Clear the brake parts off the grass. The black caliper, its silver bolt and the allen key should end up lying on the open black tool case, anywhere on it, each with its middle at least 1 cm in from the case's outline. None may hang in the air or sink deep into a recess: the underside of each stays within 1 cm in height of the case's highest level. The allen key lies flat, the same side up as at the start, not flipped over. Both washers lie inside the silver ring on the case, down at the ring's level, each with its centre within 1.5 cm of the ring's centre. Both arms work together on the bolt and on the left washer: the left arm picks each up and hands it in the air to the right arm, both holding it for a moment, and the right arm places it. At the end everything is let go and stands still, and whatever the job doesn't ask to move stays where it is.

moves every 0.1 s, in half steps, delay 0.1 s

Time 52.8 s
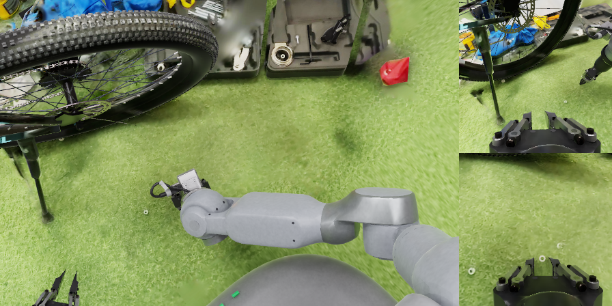C574 R477850327480590539591502542022e571742287 L422794274501561579598516487021e441711133

R504506498498500499485
R505506496498500499491
R504504495
R504504495
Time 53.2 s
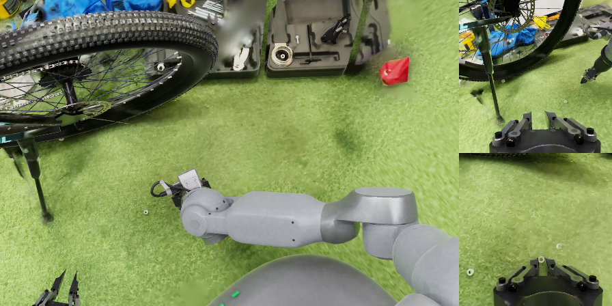C574 R478850327480590539591502542010e571742287 L422794274501561579598516487021e441711133

R502504497
R502488497
R502470497
R499460502
R493456507
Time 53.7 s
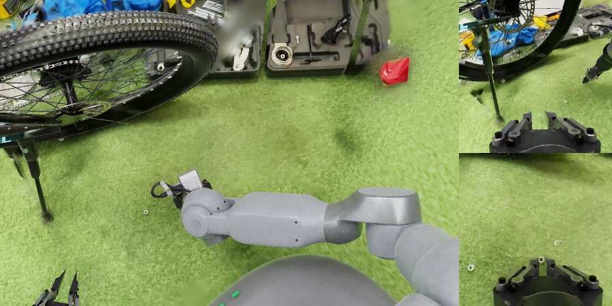C574 R479846326481590538591501542010e573742287 L422794274501561579598516487021e441711133

R496474505
R495486506
R499496504
R498496503
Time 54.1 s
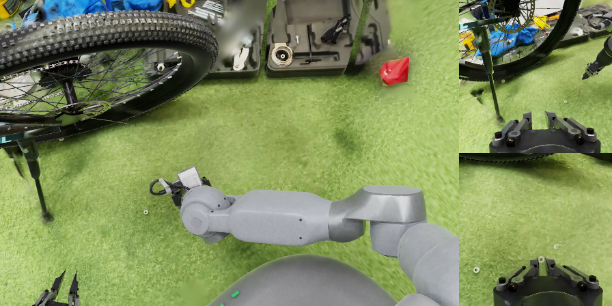C574 R478844326480590538591502542010e574742287 L422794274501561579598516487021e441711133

R496494505
R496494505
R498496503
R498496503
R498498503
R498498503
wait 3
R509486511
R518470523503502500500
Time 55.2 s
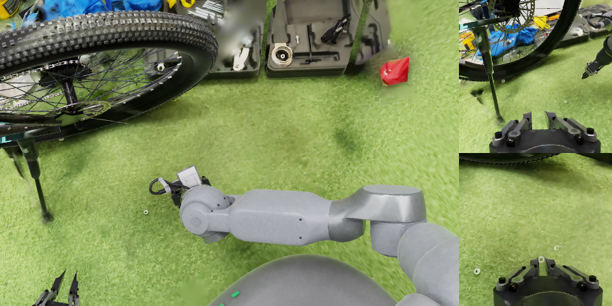C574 R479841328481590539591501542010e577741289 L422794274501561579598516487021e441711133

R538452550503506500500
R551444562502508501500
R567440585503508502500
R575444591503508502500
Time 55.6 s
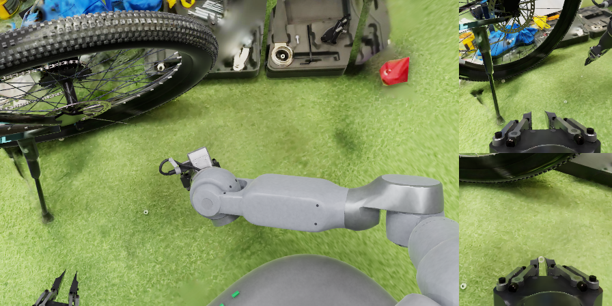C574 R487832339482589541592501538010e584738293 L422794274501561579598516487021e441711133

R579452599504510501500
R579458599504510501500
R579464599504510501500
R581464603504510501500
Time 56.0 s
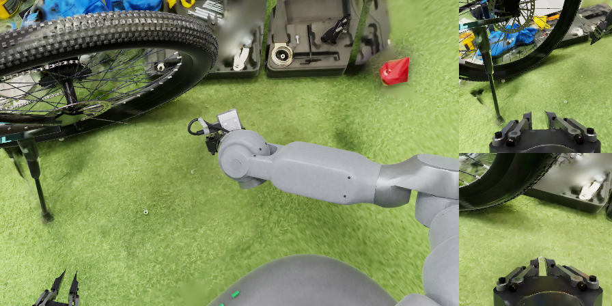C574 R502824359484588545595501532010e595732299 L422794274501561579598516487021e441711133

R581472603504510501500
R582478604504510501500
R585488604503512500500
R587492605503512500500
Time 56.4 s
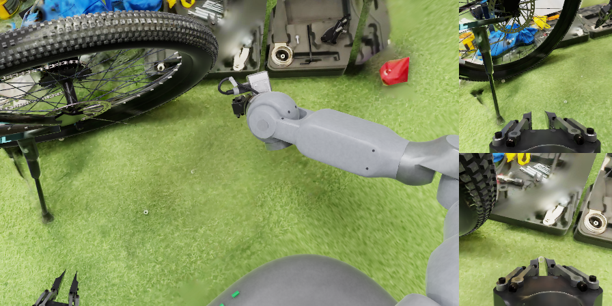C574 R517819379486587548597502526010e601726304 L422794274501561579598516487021e441711133

R586502607503512500500e512468531
R586512607504512498500e502472531
R580534605506514499500
R573552597504514498500
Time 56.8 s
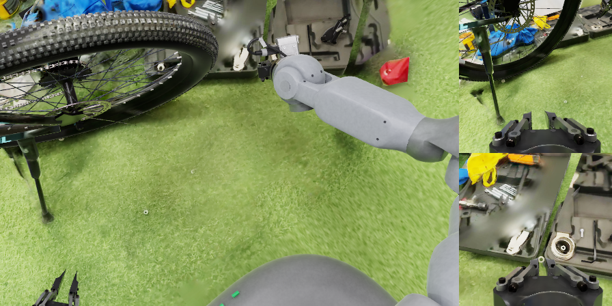C574 R531820401488584552598502518010e601722309 L422794274501561579598516487021e441711133

R551570569501510498500
R529578546501508498500
R513572517
R503554502
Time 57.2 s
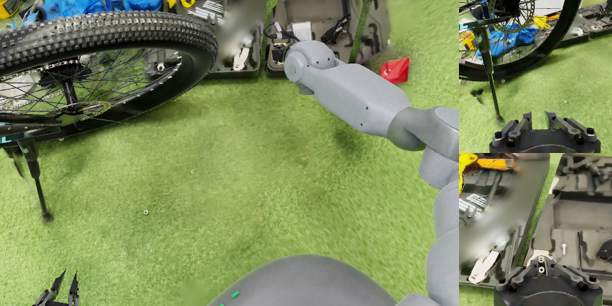C574 R538833412492584554599502513010e591723312 L422794274501561579598516487021e441711133

R500536500
R500526500
R498514499
R500506497
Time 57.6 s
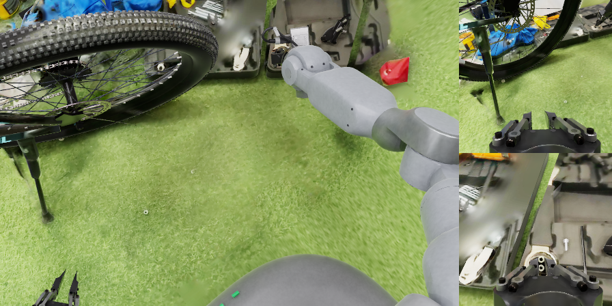C574 R538838413492584554599501512010e585724312 L422794274501561579598516487021e441711133

hold
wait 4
R498502499499500502506
R498502499499500502506
R501502498500500500505
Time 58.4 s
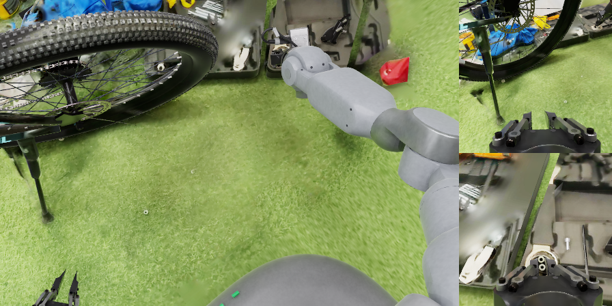C574 R538839413492584554599502512014e585724312 L422794274501561579598516487021e441711133

hold
hold
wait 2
R500480497
R501460496
